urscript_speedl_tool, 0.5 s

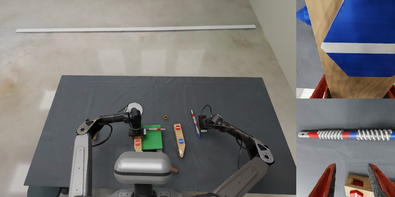R 329 1121 429, -14 95 29, 2 30 -96, 39. L -85 1101 319, 1 96 -26, 100 0 5, 46. Camera 1212, -1 87 50, 100 2 0

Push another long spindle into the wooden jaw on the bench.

speedl(in_tool([0.013, -0.001, 0.003, 0.03, 0.06, -0.05]), a=5) # right
rq_move(155) # right
speedl(in_tool([0.000, 0.000, 0.000, 0.00, 0.00, 0.00]), a=5) # left
rq_move(250) # left
